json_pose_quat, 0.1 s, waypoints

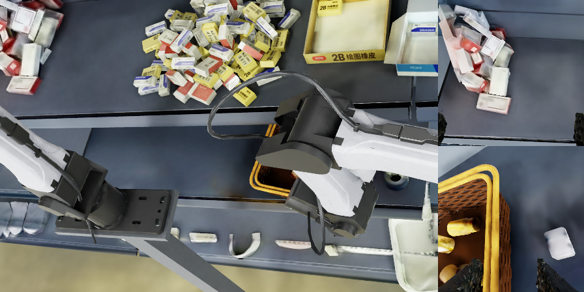R 220 9 -306, 77 12 -62, -22 -87 -44, 41. L 185 587 225, 84 0 -55, 2 -100 2, 94. Camera -255 -194 699, 44 40 -81, 17 -92 -36
{"right": {"position": [0.220, 0.009, -0.306], "rotation": [0.160, -0.878, 0.201, -0.403], "gripper": 0.041}, "left": {"position": [0.185, 0.587, 0.225], "rotation": [0.003, 0.880, 0.011, 0.475], "gripper": 0.094}}

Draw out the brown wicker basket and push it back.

{"right": {"position": [0.242, 0.027, -0.326], "rotation": [0.183, -0.880, 0.195, -0.392], "gripper": 0.040}}
